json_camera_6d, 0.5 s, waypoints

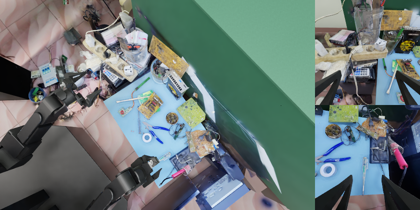R -8 248 767, 61 -12 79, 56 76 -31, 54. L -274 -94 760, 69 -58 44, 69 72 -12, 99. Camera 933, 0 -16 -99
{"right": {"position": [-0.008, 0.248, 0.767], "rotation": [0.561, -0.634, -0.533, 0.564, 0.764, -0.315], "gripper": 0.054}, "left": {"position": [-0.274, -0.094, 0.760], "rotation": [0.245, -0.384, -0.890, 0.685, 0.718, -0.121], "gripper": 0.099}}

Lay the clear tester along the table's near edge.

{"right": {"position": [0.001, 0.268, 0.856], "rotation": [0.648, -0.679, -0.345, 0.551, 0.730, -0.404], "gripper": 0.036}, "left": {"position": [-0.274, -0.094, 0.760], "rotation": [0.245, -0.384, -0.890, 0.685, 0.718, -0.121], "gripper": 0.099}}
